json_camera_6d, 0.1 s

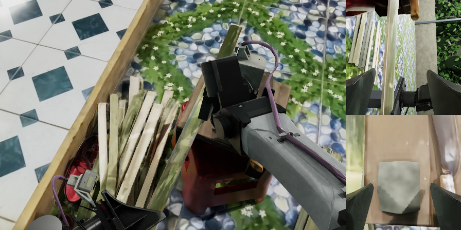R 135 -3 681, 27 -22 94, 93 29 -20, 83. L -37 200 582, 81 -45 38, 18 -42 -89, 74. Camera 602, 0 -52 -85
{"right": {"position": [0.135, -0.003, 0.681], "rotation": [0.229, -0.932, -0.281, 0.935, 0.291, -0.204], "gripper": 0.083}, "left": {"position": [-0.037, 0.200, 0.582], "rotation": [-0.556, -0.790, 0.259, 0.181, -0.419, -0.890], "gripper": 0.074}}

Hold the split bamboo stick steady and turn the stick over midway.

{"right": {"position": [0.134, 0.002, 0.688], "rotation": [0.232, -0.935, -0.266, 0.939, 0.287, -0.189], "gripper": 0.082}, "left": {"position": [-0.034, 0.201, 0.587], "rotation": [-0.590, -0.761, 0.269, 0.181, -0.449, -0.875], "gripper": 0.060}}
